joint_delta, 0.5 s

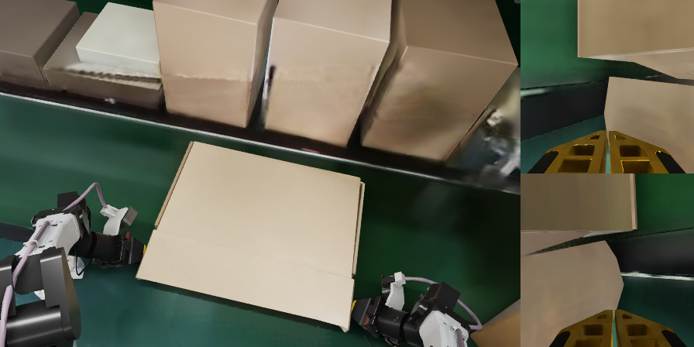R joints -27 104 60 -45 -45 -15, 327 -243 56, 34 63 -70, -7 -72 -69, 0. L joints 27 113 72 -53 46 21, 352 256 56, 29 -65 -70, 1 -73 69, 0. Camera 1 -2 950, 59 3 -81, 18 -98 9

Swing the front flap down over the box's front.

R526299504423606531500 L536375586358433537540
